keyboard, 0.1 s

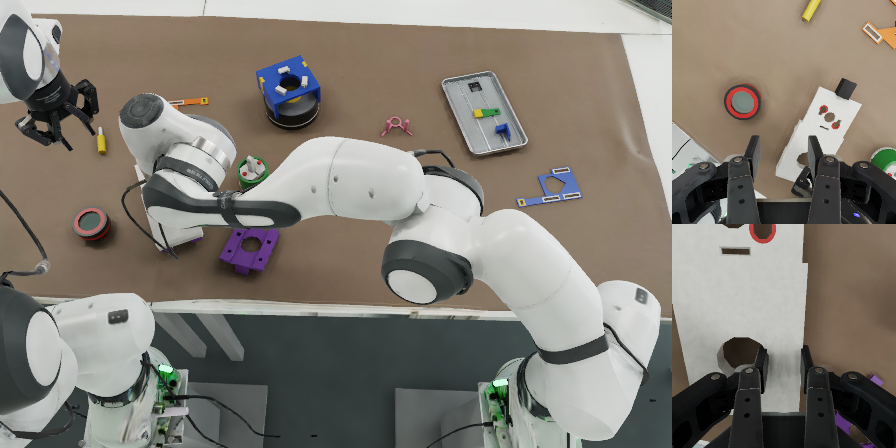R -295 979 513, -4 100 2, 92 2 40, 30. L -453 785 561, 0 100 0, 70 0 71, 45. Camera 1031, 2 90 44, 100 -2 0

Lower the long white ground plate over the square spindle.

R> d3 r9 w2 e3 j3 x30 L> x3
